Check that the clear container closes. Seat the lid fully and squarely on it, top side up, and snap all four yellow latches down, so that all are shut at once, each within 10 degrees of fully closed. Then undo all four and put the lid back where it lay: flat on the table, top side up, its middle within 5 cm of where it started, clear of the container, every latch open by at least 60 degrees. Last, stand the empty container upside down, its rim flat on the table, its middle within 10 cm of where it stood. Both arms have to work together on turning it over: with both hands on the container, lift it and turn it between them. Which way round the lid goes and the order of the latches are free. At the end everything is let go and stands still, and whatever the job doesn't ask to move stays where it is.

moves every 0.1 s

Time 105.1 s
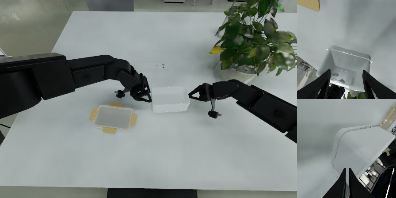C561 R545630328427565520432434469005e623570260 L502631326557581484490526596055e419555298

R494505496 L510502493501502497500
R494506495 L510503493500502498500
R494507494 L509505491
R494507495 L508506492
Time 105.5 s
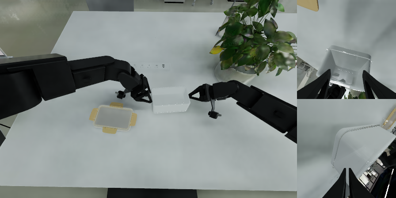C561 R546631328427565520432434468005e623570260 L503632326558580484491525596055e420555298

R494508494 L507507492
R494509493 L505507492e505499502
R494510492 L504508493e505498502
R494509492 L502506494
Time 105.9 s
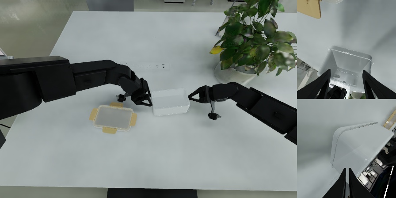C561 R546633327427565520433434467005e623570260 L503635323558580484491526596055e420556298

R497509494 L502502498
R497507495 L503501498
R496506496 L502501498
R496506496 L502501498
R496506496 L502501498
R496506496 L502501498
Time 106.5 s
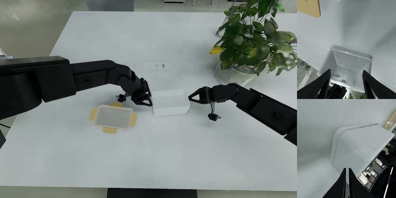C561 R546634326427565520433434467005e623571260 L503635323558580484491526596055e420556298

R496506496 L502501498
R496504497 L502500498
R496502497 L502500499
R496502497 L502500498
R496502497 L502500499
R496502498 L502500498
R496502497 L502500499
R497502498 L502500499
R496502498 L502500499
R497502498 L502500499
R496502498 L502500499
R496502498 L502500499
R498504498 L500502499
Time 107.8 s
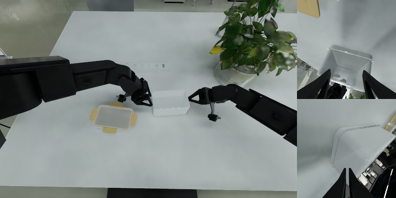C561 R546634326427565520433434466005e623571260 L503635323558580484491526596055e420556298

R500505498 L498504499
R504505498 L494504499
R509505498 L490503499
R515503499 L483501500
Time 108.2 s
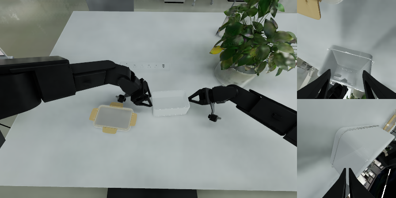C561 R546635325425564518434434464005e623571259 L503635323559579483493526596055e419555298

R522500500 L477498501
R529490501500503498500 L475490499e479485496
R533481500500503498500 L472483500e474481495
R534470495500503498540 L474473497501498501504
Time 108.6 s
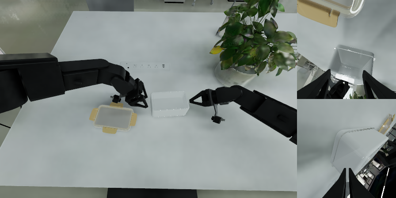C561 R547633323424563516436432464005e625569258 L498631320559579482495526596055e415552297

R530463494501503498540 L481469492
R520462488502502499540 L488469484500498500540
R515464484503502499540 L491471483500498500540
R513477490502501499540 L493482490500499500527
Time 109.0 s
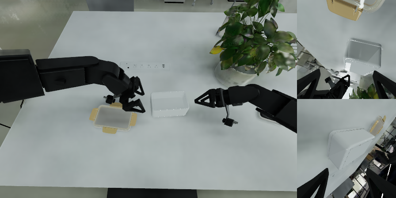C561 R552621315425564516435432465074e633561252 L496619312559579482495526597094e406546293

R513486500502501499535 L492493500500498500507
R513492508501503498519 L491500507500497501500
R515494509501503498508 L490501508500497501500
R514493509502503499500 L490501508500497501500
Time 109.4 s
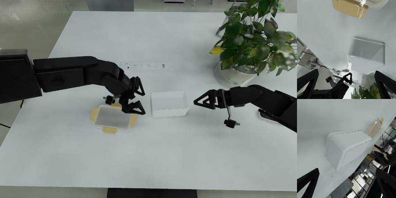C561 R552620314425564516435432465100e634560251 L496618311560578482496525597098e405546293

R514493509502503499500 L490501508500497502500
R513495507501502498500 L491501507500497501500
R509497505 L495501505
R503499503 L496502504
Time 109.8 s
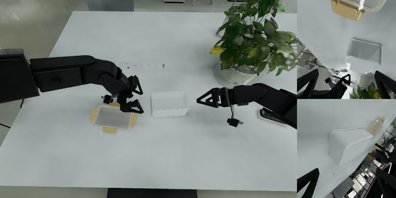C561 R555619315425564518434433465100e635559250 L494618312559579483494525597098e404545292

R503499503 L498502503
R502499502 L499502502
R502500502
hold
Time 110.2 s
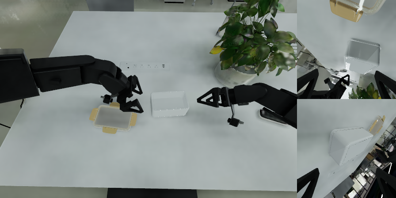C561 R555619316426564518434433465100e635558250 L494618313559579483493525597098e404545292

hold
hold
hold
hold
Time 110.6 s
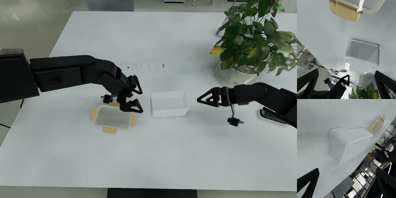C561 R555619316426564518434433465100e635558250 L494618313559579484493525597098e404545292

hold
hold
hold
hold
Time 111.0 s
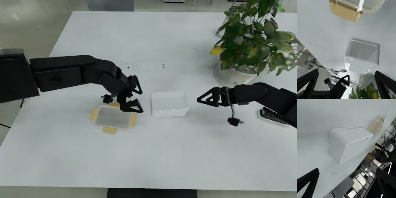C561 R555619316426564518434433465100e635558250 L494618313559579484493525597098e404545292

hold
hold
hold
hold
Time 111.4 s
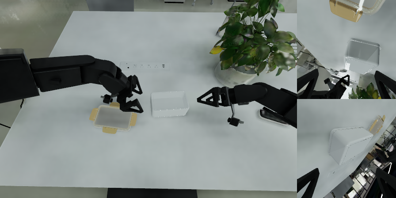C561 R555619316426564518434433465100e635558250 L494618313559579484493525597098e404545292

done
